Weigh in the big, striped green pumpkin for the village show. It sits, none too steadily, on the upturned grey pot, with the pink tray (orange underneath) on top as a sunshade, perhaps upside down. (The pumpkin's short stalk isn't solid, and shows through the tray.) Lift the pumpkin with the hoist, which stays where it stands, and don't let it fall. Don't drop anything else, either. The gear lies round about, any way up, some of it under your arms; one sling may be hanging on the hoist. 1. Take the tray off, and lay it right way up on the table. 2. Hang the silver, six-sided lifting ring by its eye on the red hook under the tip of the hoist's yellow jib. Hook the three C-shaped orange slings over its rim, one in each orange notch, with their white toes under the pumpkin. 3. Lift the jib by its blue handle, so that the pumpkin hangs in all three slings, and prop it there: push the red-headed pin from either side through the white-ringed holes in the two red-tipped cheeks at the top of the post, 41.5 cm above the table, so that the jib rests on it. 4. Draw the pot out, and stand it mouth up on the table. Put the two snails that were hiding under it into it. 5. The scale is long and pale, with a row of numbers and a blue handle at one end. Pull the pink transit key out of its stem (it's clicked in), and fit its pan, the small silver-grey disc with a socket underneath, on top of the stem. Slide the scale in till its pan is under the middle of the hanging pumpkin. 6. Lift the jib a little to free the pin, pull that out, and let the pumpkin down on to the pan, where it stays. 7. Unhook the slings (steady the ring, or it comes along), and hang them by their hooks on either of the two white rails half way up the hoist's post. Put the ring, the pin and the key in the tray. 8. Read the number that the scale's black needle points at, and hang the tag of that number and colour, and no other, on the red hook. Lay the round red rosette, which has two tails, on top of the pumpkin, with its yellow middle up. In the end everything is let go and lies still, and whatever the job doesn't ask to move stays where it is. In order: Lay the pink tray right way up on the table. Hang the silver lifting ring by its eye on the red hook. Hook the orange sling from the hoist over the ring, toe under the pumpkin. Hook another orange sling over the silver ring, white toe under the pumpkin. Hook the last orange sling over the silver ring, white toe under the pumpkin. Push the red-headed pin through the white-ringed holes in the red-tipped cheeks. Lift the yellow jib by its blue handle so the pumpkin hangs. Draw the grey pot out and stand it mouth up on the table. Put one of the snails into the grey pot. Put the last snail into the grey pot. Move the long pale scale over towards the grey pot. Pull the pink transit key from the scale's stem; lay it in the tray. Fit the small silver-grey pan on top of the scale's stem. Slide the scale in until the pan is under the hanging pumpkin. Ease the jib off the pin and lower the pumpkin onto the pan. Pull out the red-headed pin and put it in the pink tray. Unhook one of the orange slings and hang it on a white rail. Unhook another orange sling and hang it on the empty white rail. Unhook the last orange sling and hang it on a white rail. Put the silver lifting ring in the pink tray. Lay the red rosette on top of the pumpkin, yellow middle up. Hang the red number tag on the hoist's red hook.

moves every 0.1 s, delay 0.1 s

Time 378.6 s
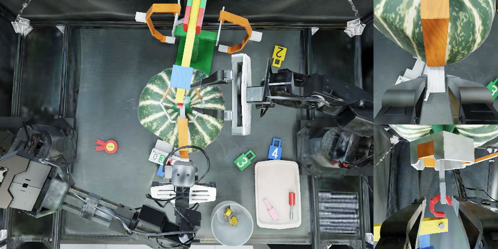C584 R501626277413549506500511401037 L498668242503575566400503502021

R493521496503498497500 L500496499
R491518499 L500496499
R492517500502500499500 L500497499
R493513501 L500497500
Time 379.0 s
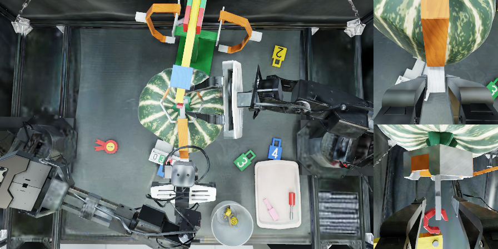C584 R498631275414551506502514401037 L498668242503575566400503502021

R493510500 L500497500
R493508501 L500497499
R495505500 L501496500
R495502501501500501500 L500496500
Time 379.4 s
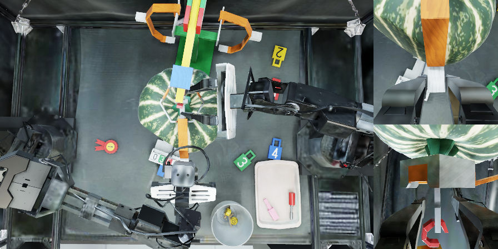C584 R496635276414551506501514401037 L498668242503575566400503502021

R494501501 L500497500
R495501501 L501497499
R498501500 L500496500
R499500500 L501496500
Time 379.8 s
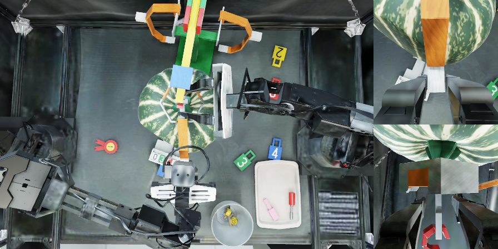C584 R494636276414551506501514401037 L498668242503575566400503502021

R500500500500500501463 L500496499
R500501500500500500463 L501497499
R501501500500500500478 L500496499
R501502500500499499493 L501496500
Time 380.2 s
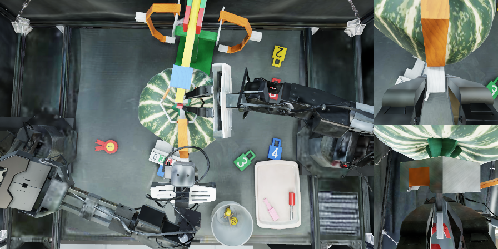C584 R494636276414550507501514401008 L498668242503575566400503502021

R501502500500500499493 L501496500
R501502500500500499493 L500496500
R501502500 L500497500
R501502500 L501496500
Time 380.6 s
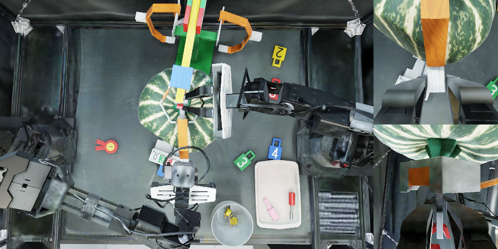C584 R494636276414550506501514401008 L497668242503575566400503502021

R501502500 L501496501
R501502501 L501497501
L500497500
R501502501 L501496500
L500496500
L501496500
L501497500
L500497500
L501496500
R501502500 L501496500
L501496500
R501502500 L502490500
L502484499501500498490
L502482499
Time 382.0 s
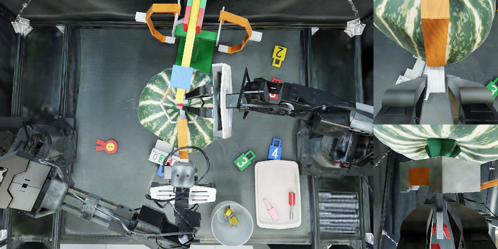C584 R494636276414550506501514401008 L497667242503575566400503501021

L502483499
R501502500 L501483499
L501484500
L501488500
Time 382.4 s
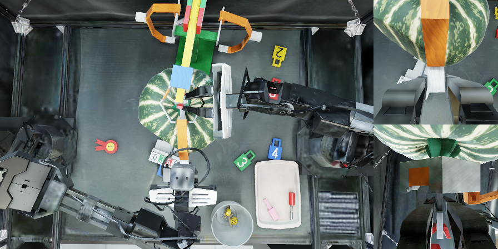C584 R494636276414550506501514401008 L497663241503575566400504501021

L502491500
L501495501
L500498501500500500490
hold
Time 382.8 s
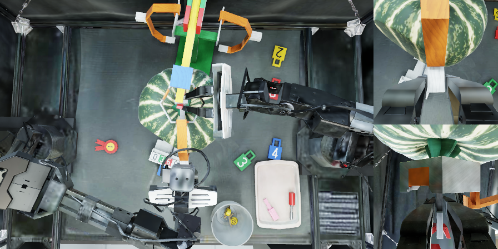C584 R494636276414550506501514401008 L497661241503575566400504501021

L500498501
L500498502
L501498502
L501498502
L500498501
L501498501
hold
L501498502
L501498502
L501498501
L500498501
L500498501
L500498501
L500498501
hold
L500498501
L500498501
L500498501
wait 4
L502502495
L503505491
L503504487
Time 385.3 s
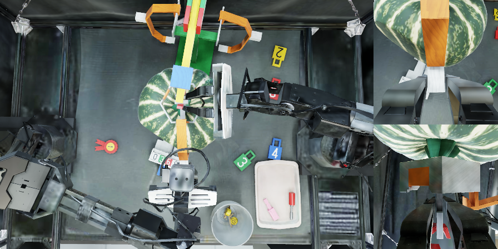C584 R494636276414550506501514401008 L497661241504575566400504501021

L502506484
L502507486
L502506489
L502506489
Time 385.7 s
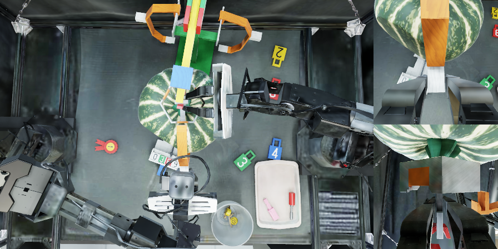C584 R494636276414550506501514401008 L498660237504575566400504502021

L502507489
L501506489
L500505493
L499503496
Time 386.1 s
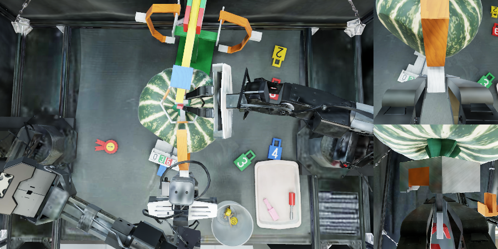C584 R494636276414550506501514401008 L497660235504575566400504502021

L500504498
L501504498
L501504498
L501505498
L502504497
L501504498
L501505498
L501505498
L501505497
L501505498
L501504498
L501505498
L501504498
L501504498
L501504498
L501504498
L502507487
L503509477
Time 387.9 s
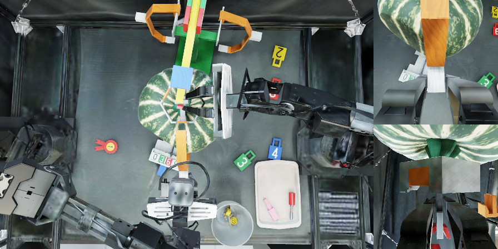C584 R494636276414550506501514401008 L497659235504575566400504501021

L501507470
L500504468
L499502470
L500501473
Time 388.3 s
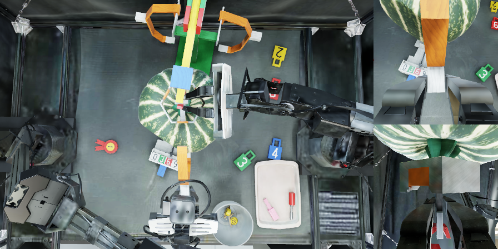C584 R494636276414550506501514401008 L498661225504575566400504501021

R499500500500500501529 L489482477493509505490
R500501500500500500529 L478464480486518509490
R499497501500500501521 L470446485480526510490
R499490501 L464436490477529510490
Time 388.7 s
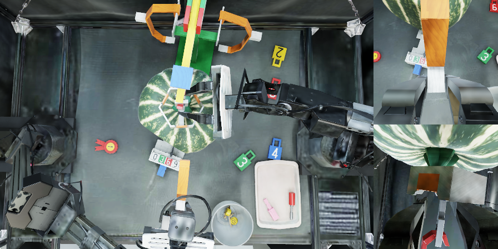C584 R494638276415553506502514401033 L494655216506581558401496515021

R507481501500501503500 L462437496478533509490
R515472501501501504500 L462440504479535508490
R521465500500501504500 L462443516482536505490
R522464502500502505500 L462444525483537503490
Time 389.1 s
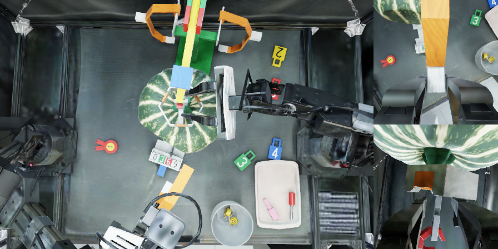C584 R496638275416554505504514401035 L482636214513593534414493551021

R522464502500502505500 L463449538487536500490
R521463501500502505500 L463455546490535498490
R514472501500502504500 L465464556494532496490
R507478502501502504500 L467471561497529496490
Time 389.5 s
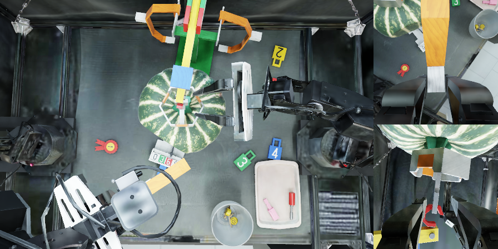C584 R503630274415553505503514401035 L469616225520598509448503585021

R502484502501501504500 L468481566500524496490
R500488501500501504500 L469489568503521497490
R500486501500501504500 L470499570505518498490
R500485501500501504500 L471506570505517500490
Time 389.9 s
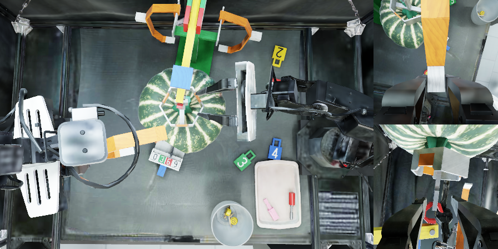C584 R505629274416553505503514401035 L457606249527596501480505598021

R500485501500501504500 L475515571504515501490
R500486501500501504500 L479522571503514502490
R500486501500501504500 L487533570501513502490
R500486501500501504500 L494540570498513501490
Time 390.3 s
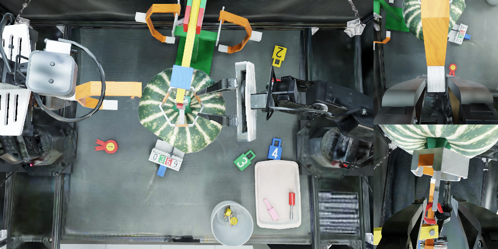C584 R505629274416554505503514401035 L446608276527596502503497600021

R500486502500501504500 L503547568496511498490
R500485501500501504500 L509552566494510496490
R500486502500501504500 L513557563493508493490
R500486502501501504500 L515560560493506491490
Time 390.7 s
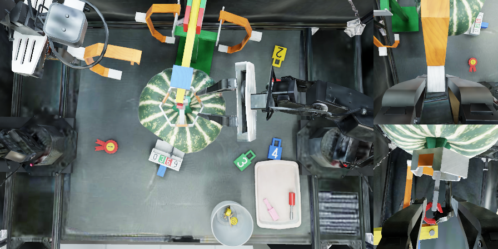C584 R505629274416554505503514401035 L444624302529595496521498598021

R500487502500501504500 L516562557493503490490
R500487502500501504500 L516564555494502489490
R500485502500501504500 L514565551495499489490
R500485503501501504500 L512566547495497490490
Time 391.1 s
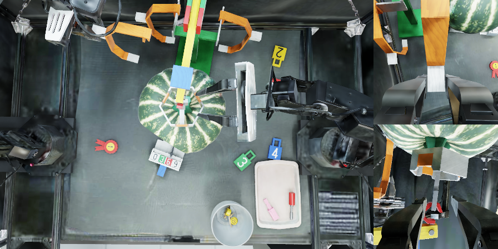C584 R505629274416553505503514401035 L448641319538592490526500596021

R500486503501501504500 L510563541496496491490
R500486503501502504500 L508559536496495492490
R500486503500502504500 L511551527497495493490
R499485502500501504500 L514545521497495494490
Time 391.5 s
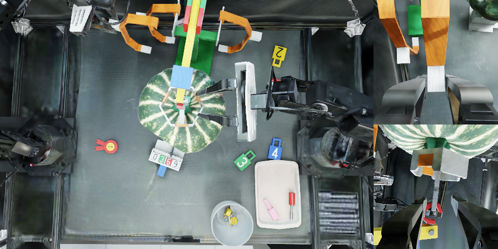C584 R505629274416554505503514401035 L451664335548587489524499597021

R500486501500501504500 L522528511498496495490
R500485502500501504500 L529513503498497497490
R500486502500501504500 L522504497
R500485502500501504500 L512499495500501498490
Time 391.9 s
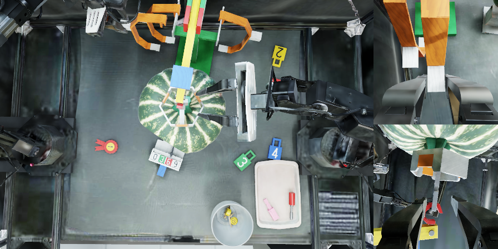C584 R505630274416554505503514401035 L457673339551586490520499598021

R499485502500501504500 L504499499
R500485503501502504500 L501499502
R499484503501502505500
R499485502500501505500
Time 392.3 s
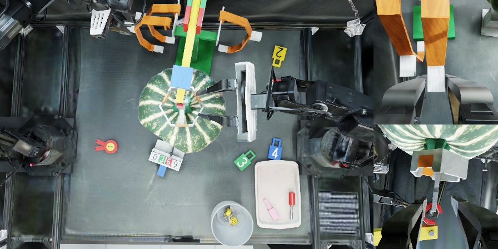C584 R505630274416554505503514401035 L459673338551586490521499598021

R499484501500501505500
R500485501500501504500
R500485502500501504500
R500486502500501504500
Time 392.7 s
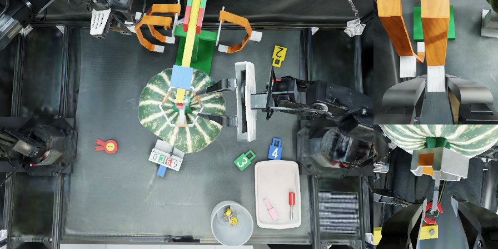C584 R505629274416554505503514401035 L459673338551585490521499598021

R500486502500501504500
R500486503500501504500
R500485503501501504500
R500485503500502504500
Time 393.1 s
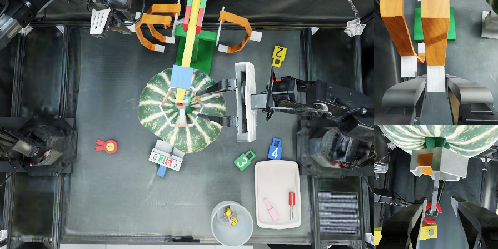C584 R505629274416554505504514401035 L459673338552585490520499598021

R500486503500502504500
R500486502500501504500
R499485502500501504500
R500486502500501504500 L503499499
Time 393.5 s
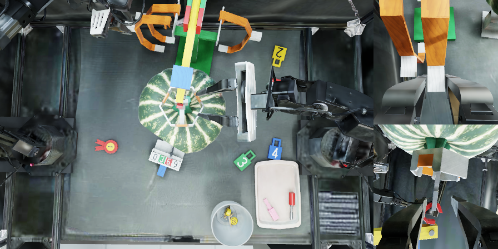C584 R505630274416554505503514401035 L459673338552585490520499598021

R500485502500502504500 L508497497498500499490
R499484503501502505500 L510499497
R500485502501501505500 L513501497
R500485502500501505500 L515502498
R500486501500501504500 L516501498
R500486502500501504500 L512502499
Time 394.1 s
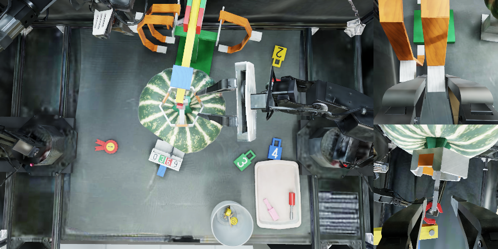C584 R505629274416553505503514401035 L461672338553584489520500598021

R500486502500502504500 L508501499
R500485502500501504500 L505506499
R500486501500501504500 L503511498498500501490
R500485501500501504500 L503511497
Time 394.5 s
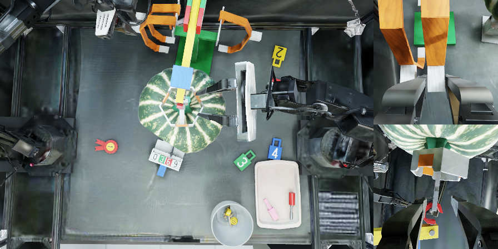C584 R505629274416554505503514401035 L463673338553584490520500598021

R500486502501501504500 L503512497
R500485502500501504500 L502513498
R500486502500502504500 L503511497
R500485503501502504500 L502512497
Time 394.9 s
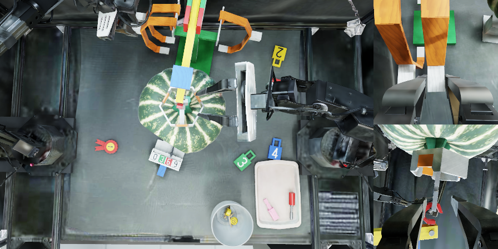C584 R505630274416554505503514401035 L463675337553584489519500598021

R500484501501501504500 L501514497
R499485502500501504500 L500513498
R499484501500501505500 L500508498500501501490
R499484501500501505500 L500504498
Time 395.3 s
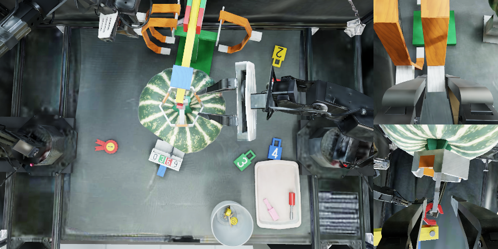C584 R505630274416554506503515401035 L463676337554584489520500598021

R499484501500501505500 L500503499
R500485501500501504500 L500503499
R500485501500501504500 L500503499
R499485501500501504500 L500503499
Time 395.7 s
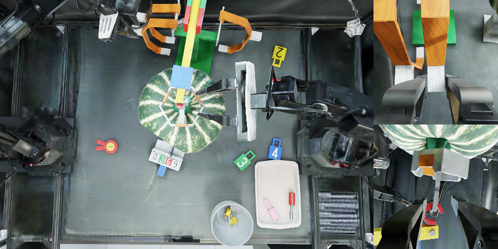C584 R505630274416554505503514401035 L463676337554584489520500598021

R499485501500501504500 L500503499
R499485502500501504500 L500503499
R500485501500501504500 L500503499
R499484501500501505500 L500503499
R499484501501501505500 L500502500
R499485502501501504500 L500502499
R500485502500501504500 L501502499
R499485501500501504500 L501502499
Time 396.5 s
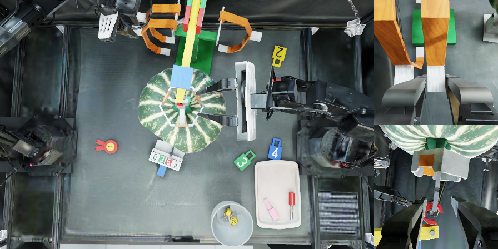C584 R505630274416554505503514401035 L463676337553584489520500598021

R500484501500501504500 L500502499
R500485501500501504500 L501502500
R503474503511497507500 L501502499500500500514
R507463504521492509500 L501502500500500500513
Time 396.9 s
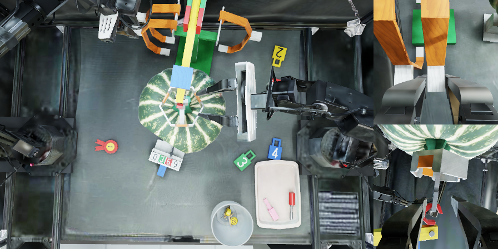C584 R505630274416554505504516401035 L463676337553584489520500598022

R510464503530487508500 L500502499499500501509
R512472503535485505500
R512478502537483504500 L494489502500500500500
R511482502538483502500 L487476506
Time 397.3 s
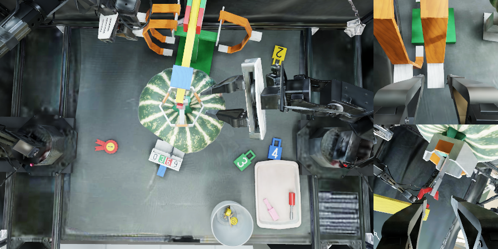C584 R508624274413549507522551417035 L463677337552584489521500598032

R510484503538482501500 L482467509
R510484502538482501500 L480462509502498499500
R508482503538481501500 L488474504
R506479503538481502500 L496486500501500499500
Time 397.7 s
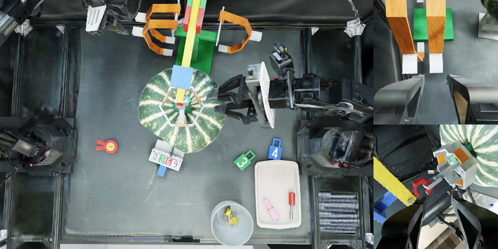C584 R511623274413548507541581459035 L457669338552585488520501598032

R503482504537481501500 L501493499
R502482504537480501500 L502494500
R500481505537479501500 L502494501
R498483506537479501500 L502494502
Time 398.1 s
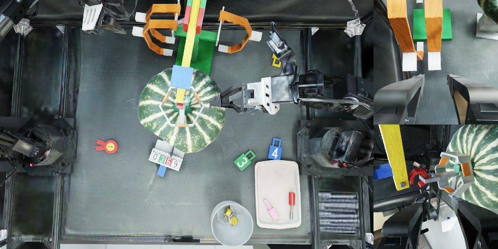C584 R513623274413549504549586514035 L456668338552585488521502598032

R497483505536479501500 L502495502
R496483506536479501500 L502495502
R495482505536478503500 L502494502
R494482506536478504500 L502494502
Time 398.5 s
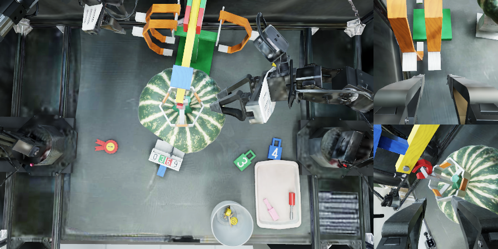C584 R512623275414551501540565565035 L456668338552585488521502598032

R492484504536479505500 L502494502
R490485500536480506500 L502495502
R488488498534481506500 L502495502
R486493497533483506500 L502495502
